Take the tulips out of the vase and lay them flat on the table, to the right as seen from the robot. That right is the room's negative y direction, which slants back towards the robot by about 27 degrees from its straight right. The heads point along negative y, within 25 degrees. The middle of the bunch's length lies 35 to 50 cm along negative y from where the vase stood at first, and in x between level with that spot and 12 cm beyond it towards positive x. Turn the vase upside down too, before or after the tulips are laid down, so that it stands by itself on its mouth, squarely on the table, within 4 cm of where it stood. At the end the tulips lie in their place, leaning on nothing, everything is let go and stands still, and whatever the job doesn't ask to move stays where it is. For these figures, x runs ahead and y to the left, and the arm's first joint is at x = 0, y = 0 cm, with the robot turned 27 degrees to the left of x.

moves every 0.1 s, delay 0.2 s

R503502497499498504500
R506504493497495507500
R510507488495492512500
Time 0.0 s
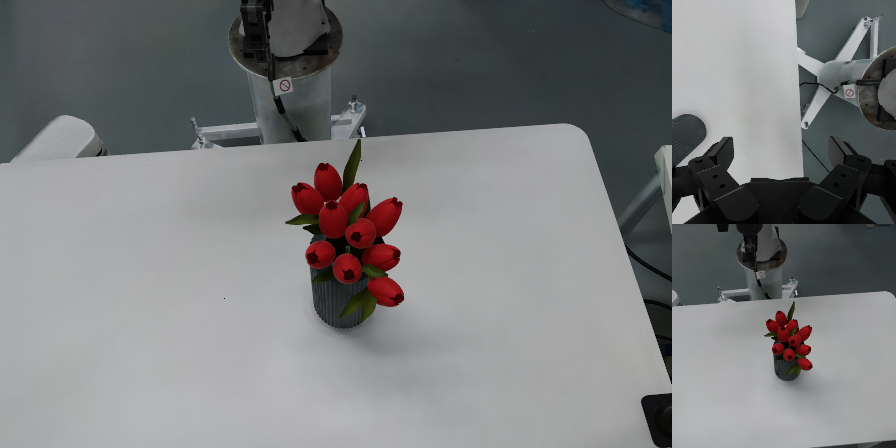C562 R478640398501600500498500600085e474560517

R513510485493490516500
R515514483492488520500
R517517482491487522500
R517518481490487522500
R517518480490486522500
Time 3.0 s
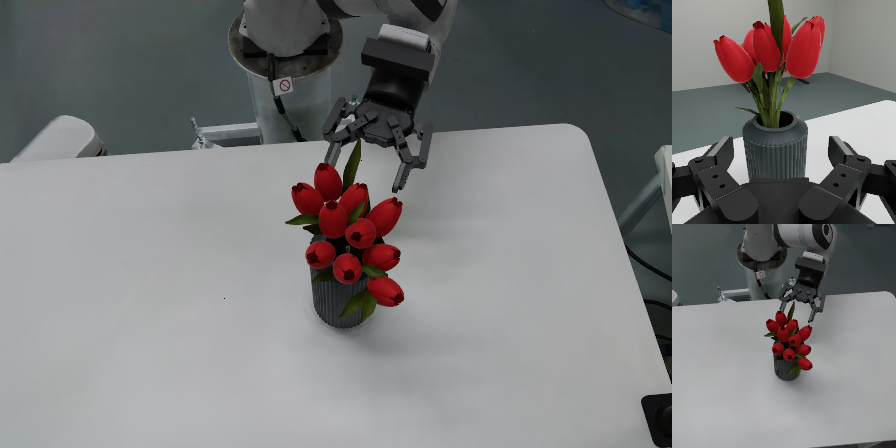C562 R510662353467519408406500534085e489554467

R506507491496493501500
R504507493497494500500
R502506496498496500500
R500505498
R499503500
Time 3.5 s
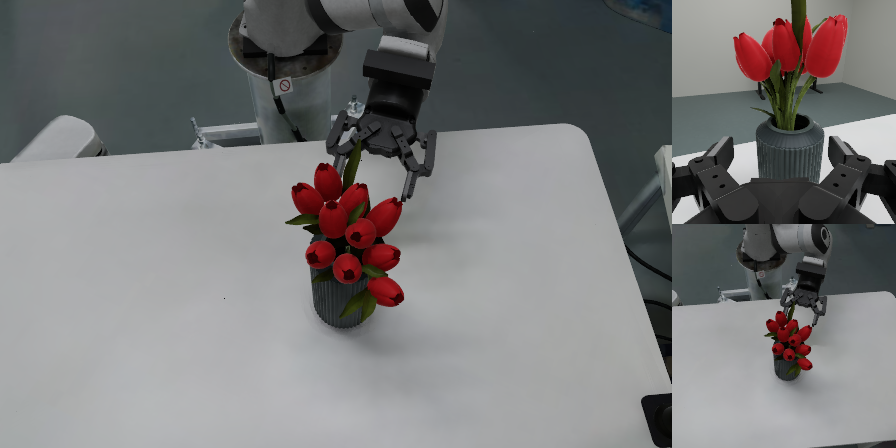C562 R512663350474515405404499526085e483555458

hold
hold
R498501500
R498501501
R499501501
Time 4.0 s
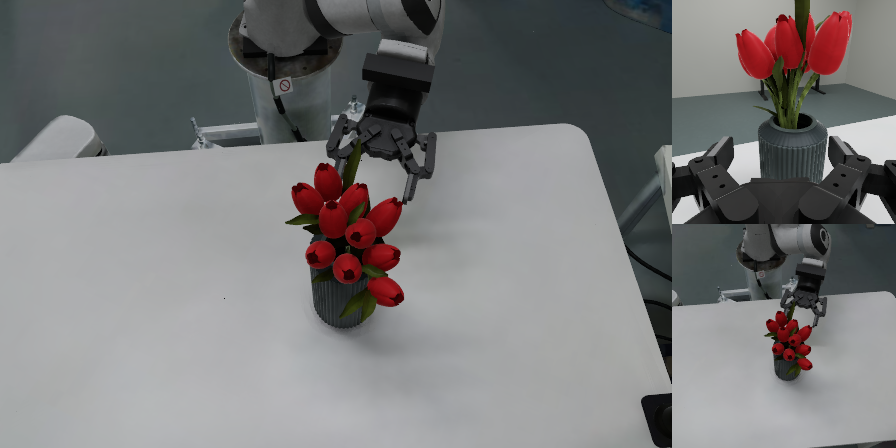C562 R513664349475514404403499525085e482556456

hold
hold
hold
hold
R495496490500500500477
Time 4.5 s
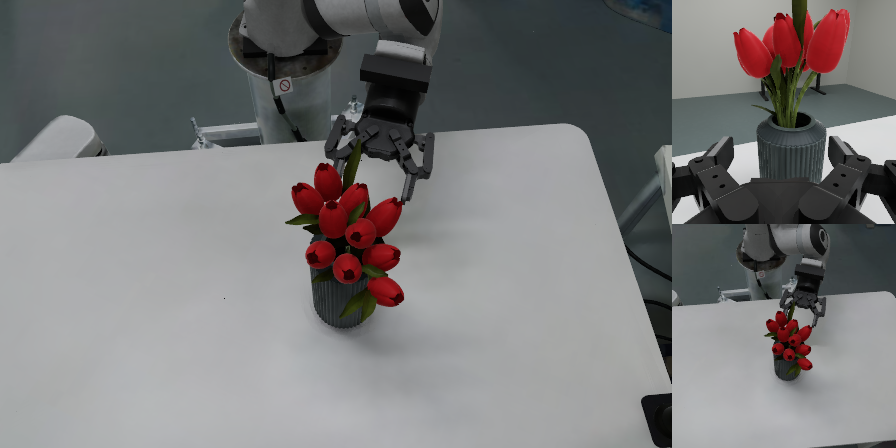C562 R512664349475514404403500525085e481556456

R489493480500500500477
R485492468500500500480
R485493462501501499489
R488497462
R494501471503500499500
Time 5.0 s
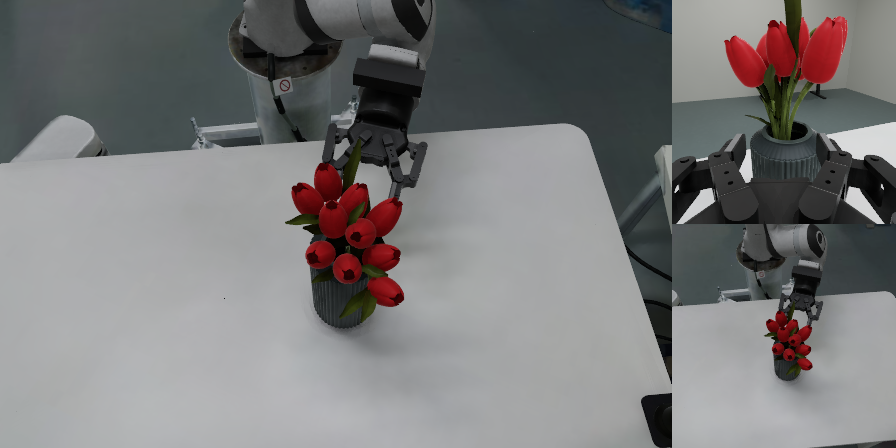C562 R509662345476511404403499525063e480556455

R498503474504500500500
R500504477504499501500
R500503478504499501500
R500503479504500501500
R500503481504500501500
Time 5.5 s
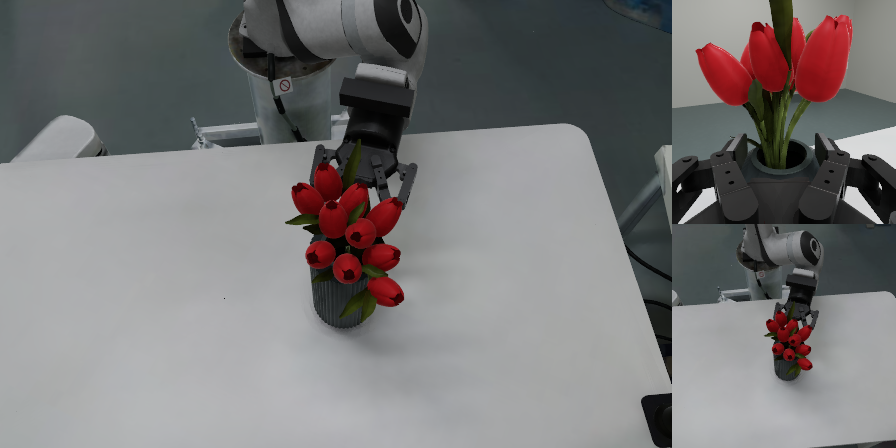C562 R506661336475511404403502525062e475558449

R500503482504500501500
R500503483504499501500
R500503483504499502500
R500503484504500502500
R500503487504500502500
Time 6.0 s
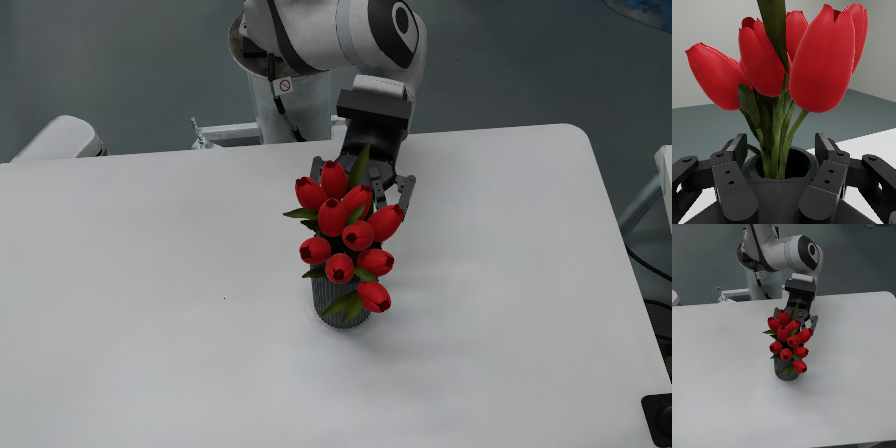C562 R505661332475511404403502525062e472559446

R501502490504500501500
R501502492503499501500
R502502493503499502500
R502501493503499502500
R501501494503500501500
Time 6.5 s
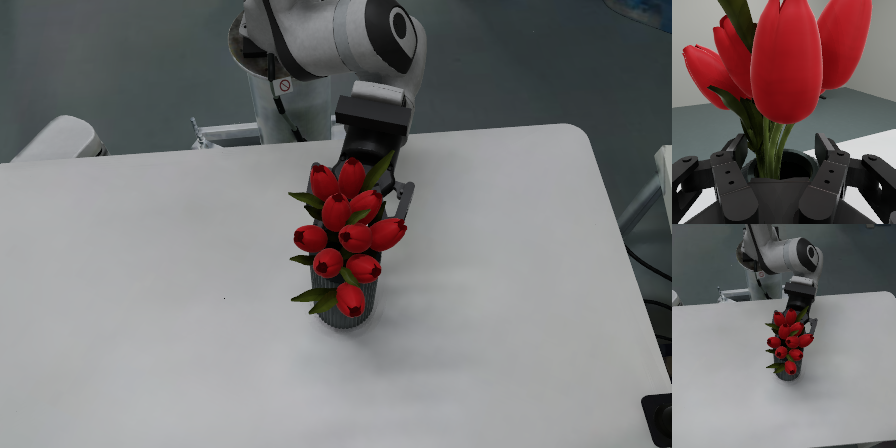C562 R504662330475512404403502525062e470560444

R501501495
R500501498
hold
hold
hold
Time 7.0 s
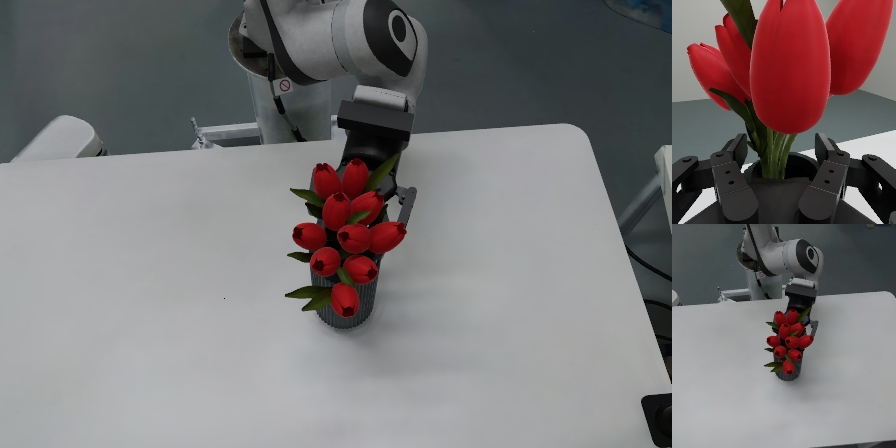C562 R505662328476513404403500525062e470561444

hold
hold
R499500501500500500460
R499500501500500500460
R499499501500500500460
R499499501500500500460
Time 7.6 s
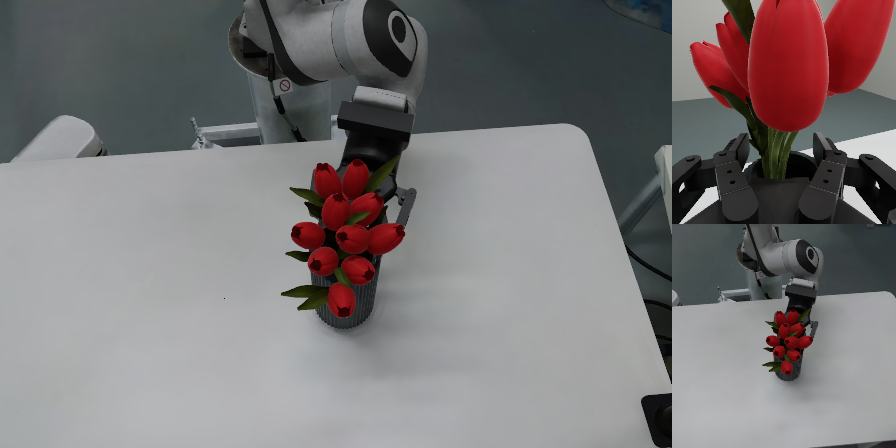C562 R505662328476514404403500525054e470561443

R500499501500500500460
R500499501500500500468
R500498501499500500471
R500498501499500500472
R500498501499500500472
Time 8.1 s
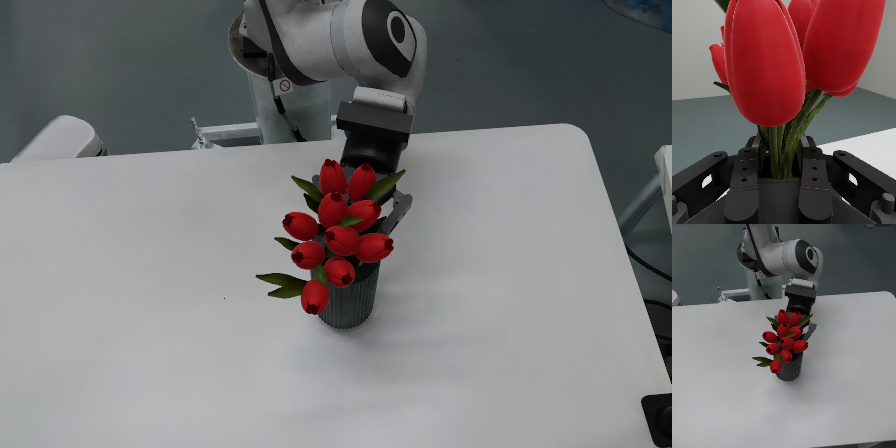C562 R505662328475514404403500525028e470561444

R500498501
R500498501
R500498501
R500498501
R500498501
R500498501
R500498501
R500498501
R500498501
R500498501
R500498501
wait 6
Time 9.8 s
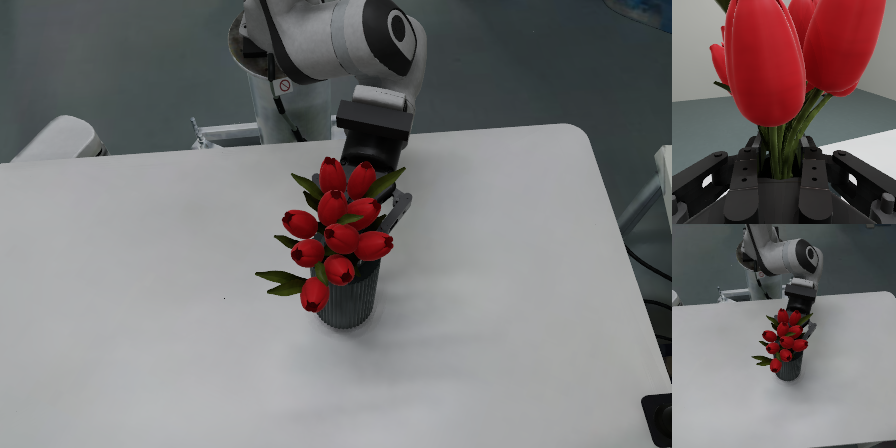C562 R505662328475514404403500525028e470560444

R500491498
R501481497
R501464495
R502451493
R503435491
R503422490
R504415490
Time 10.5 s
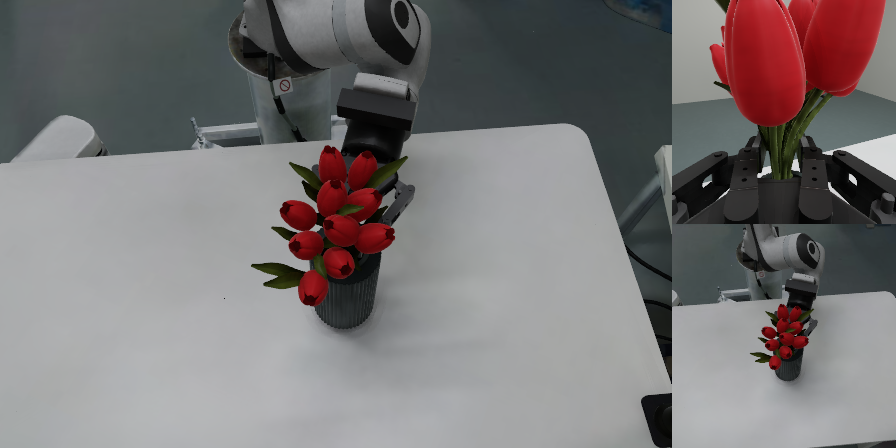C562 R505654327475514404403501526028e475557452

R504411491
R501411492501500501490
R498411492502501501490
R485429496505507498490e520503534
R475447501508513495490e512502525
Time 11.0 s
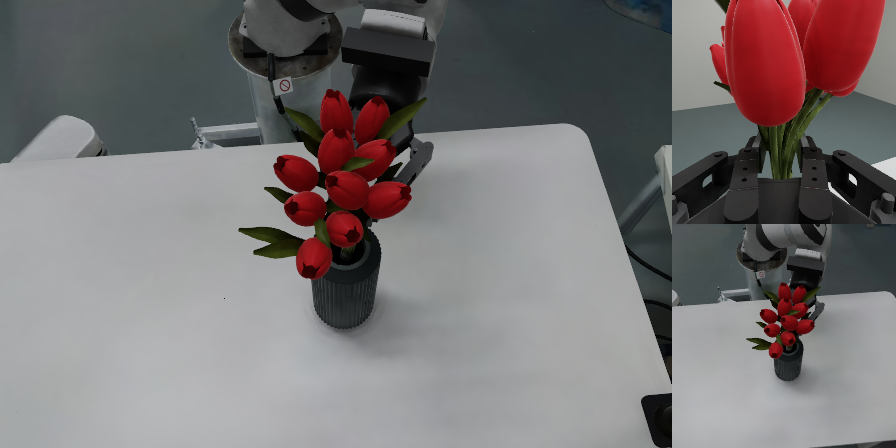C562 R506626324474514404404502526028e492554473

R467471506511517492490
R465487508513518490490
R464498509513518489490
R463503510513518489490
R461507511513518490490
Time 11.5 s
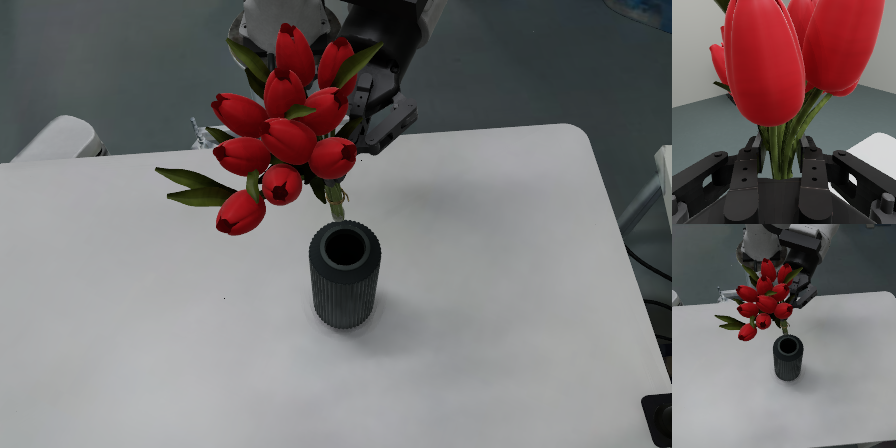C562 R495610326456525414412509548028e498555483

R461510512513519490490
R462512512513519490490
R463514511514519489490
R464515508514518488490
R465516505514518487490
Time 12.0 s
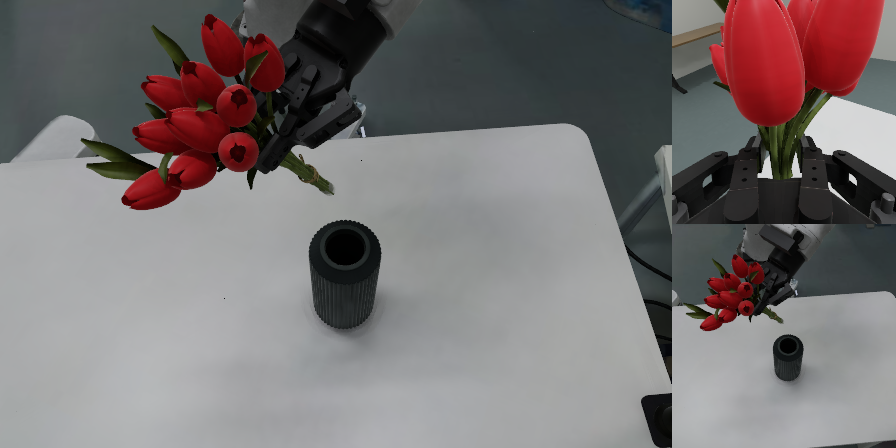C562 R480613332439543434432513572028e497555484

R465517502514518487490
R465519500515518486490
R465522499515518486490
R464524498514518485490
R462527498514518485490
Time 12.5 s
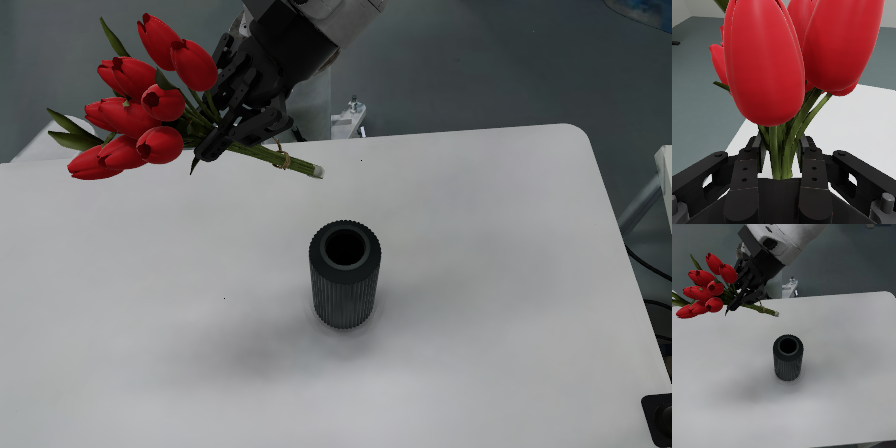C562 R466619340430559460458510590028e493554479

R461529498514518484490
R461532498513518484490
R462534497513518484490
R473526493510512487490
R474528493509513487490
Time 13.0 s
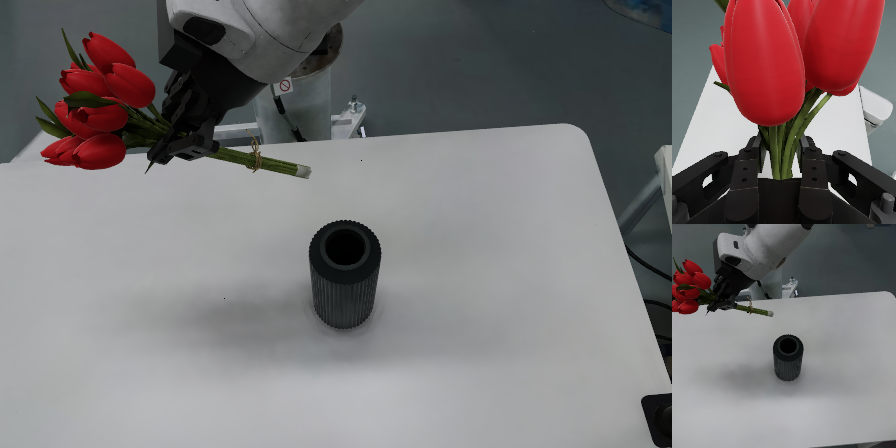C562 R452628346433573489485501599028e484553469

R474531494509514487490
R478527494507512489490
R475532494507513488490
R472536495508515488490
R474534495507514489490
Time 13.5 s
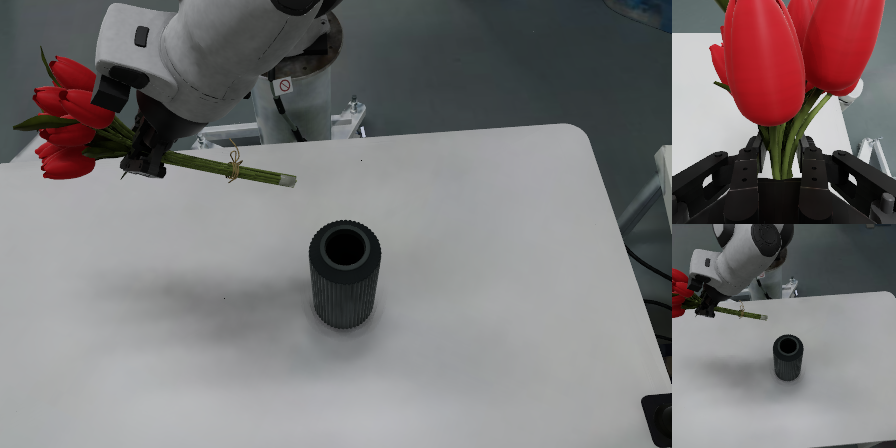C562 R442637349441581509503492600028e475555459

R473538495508514488490
R472541496508515487490
R474540496507514488490
R472542496507515488490
R471544496508516488490
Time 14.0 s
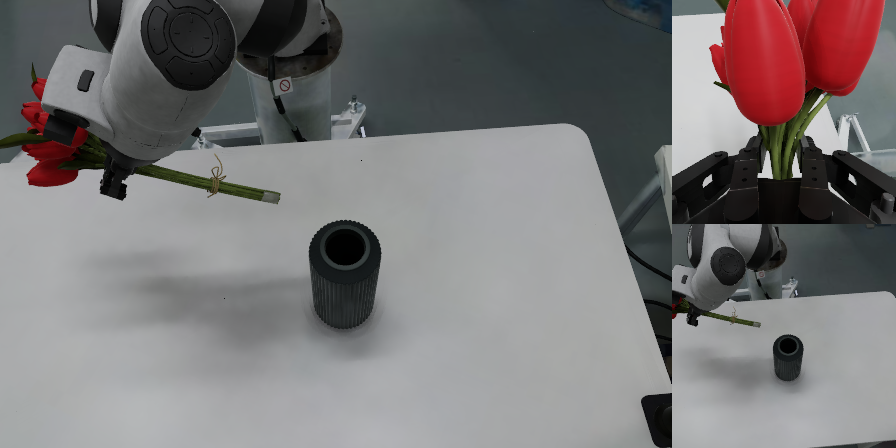C562 R434647352453584526521482596028e465558450

R473541496508515488490
R472544496508515488490e467531462
R471546497508516488490e467534462
R473543497507515489490
R473544497508515489490
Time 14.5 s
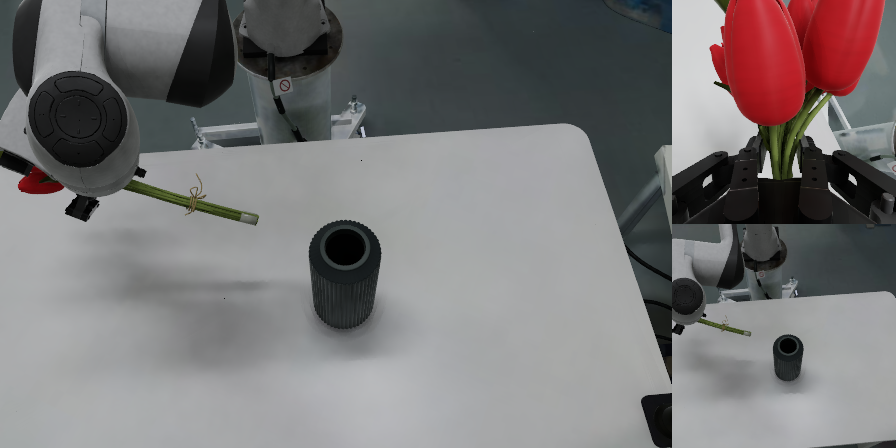C562 R424660356469586541536471588028e455565442

R473546497508516489490
R474544496508515490490
R473547496508515490490
R472550497508515489490
R473549497507514489490
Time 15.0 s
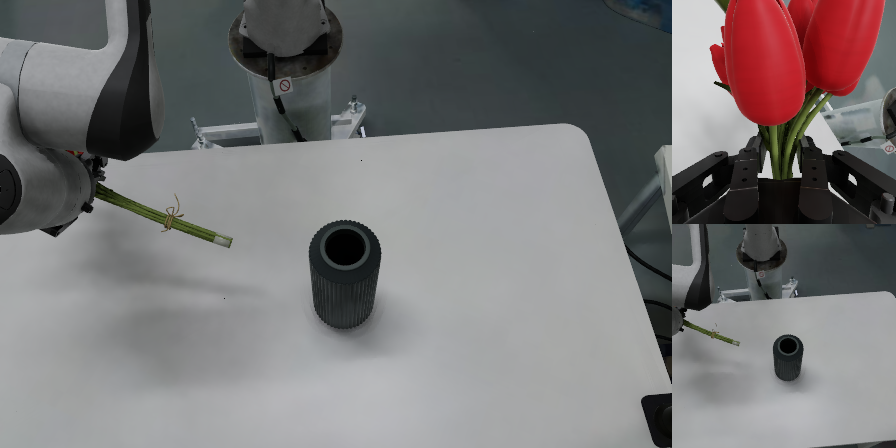C562 R416672359487584553549459577028e445574434

R473552498507514490490
R474554498507514491490
R479548497506511492490
R483546496504509493490
R487543496503507494490
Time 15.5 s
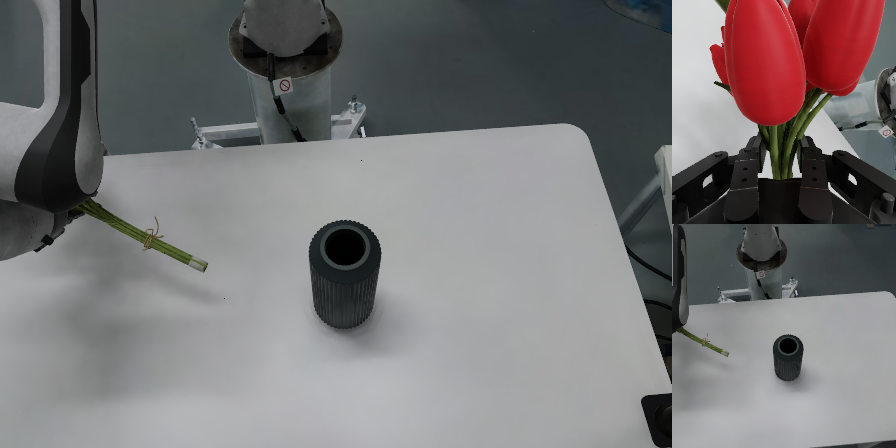C562 R407685361505580560557448564028e437586427

R489539496503505495490
R490533497502504496490
R492530497502503497490
R493528497502502498490
R494526498
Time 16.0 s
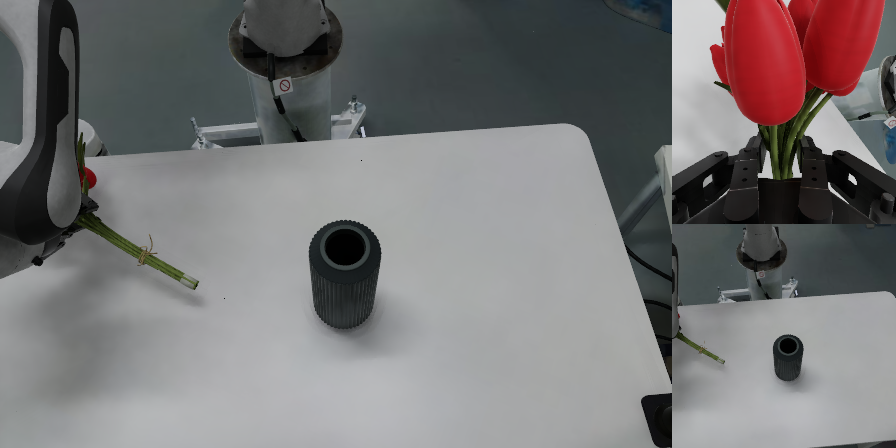C562 R405695361513577562559444558028e432595423

R494526498
R494526498
R494526498
R494526498
R493524498
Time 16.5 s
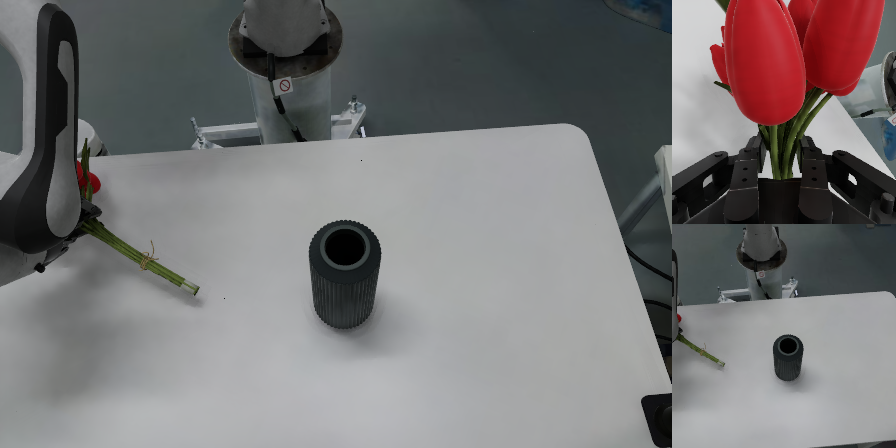C562 R405699361514577562559443557028e431598422

R493522497
R492520497
R492519497
R492518497
R493518497
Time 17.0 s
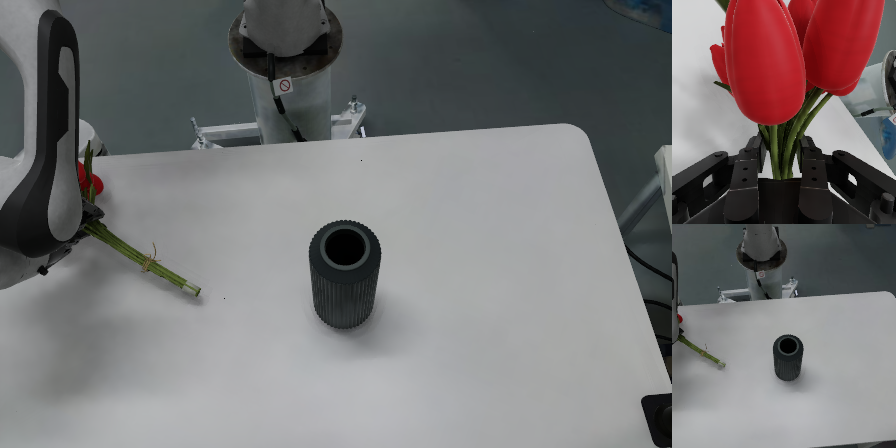C562 R405700361515576563559442556028e430600421

R494517497
R495513497
R496507497
R497502498
R497501499
